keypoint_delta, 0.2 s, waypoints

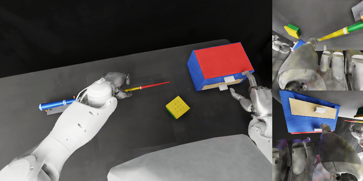R 429 760 358, -33 46 82, -41 72 -57, 68, tips -51 -56 202, -48 -135 201, -19 -77 100, 0 -79 94, 19 -84 81. L -35 789 348, 33 94 6, -20 0 98, 33, tips -45 78 197, -42 118 197, -17 76 101, 2 78 95, 22 81 85. Camera 875, 0 92 39, 100 0 0

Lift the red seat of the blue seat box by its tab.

R500500500501497502498504497t500499500i500501500r500500500 L500500500501500496499500504t499499500i500499500r500500500l500500500
